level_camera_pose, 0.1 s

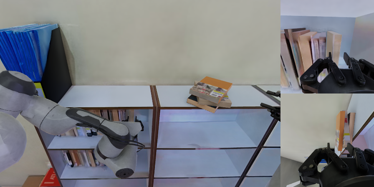R 508 318 516, -68 0 74, 0 100 1, 55. L -42 564 688, 4 4 100, 100 0 -4, 42. Camera 715, 0 50 87, 100 -1 0
R627580379432500574500600501055 L490641422504504600600500496042

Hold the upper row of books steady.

L489642433503503600600500497042
